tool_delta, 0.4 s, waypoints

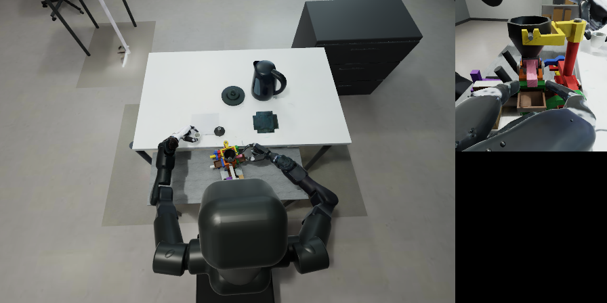R 75 1023 428, -94 25 -24, -24 1 97, 31, tips -1 99 167, -3 151 182, -10 98 117, -31 99 119, -48 100 120. L -188 1046 552, 61 79 -5, 6 2 100, 35, tips -7 109 159, -6 168 168, 8 110 110, 33 113 109, 41 114 111. Camera 1092, -1 92 40, 100 2 0

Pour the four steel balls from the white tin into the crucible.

R500500500500500500505t500500500i500500500 L506501511500499500465t500500500i500500500
